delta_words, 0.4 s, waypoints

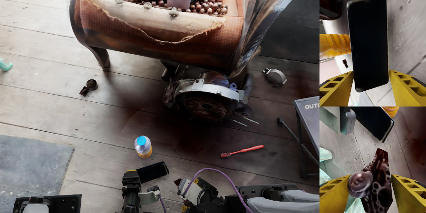R 129 755 -47, -41 90 17, 49 6 87, 75. L -76 800 6, 2 71 71, 11 70 -70, 69. Camera 867, 2 93 36, 100 -2 0

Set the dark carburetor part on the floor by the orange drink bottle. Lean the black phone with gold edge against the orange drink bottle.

R left 11 down 5 away 15 tipaway 4 cw 3 tipleft 1 close 40 L right 17 up 6 away 20 tipaway 5 cw 1 tipright 1 close 41
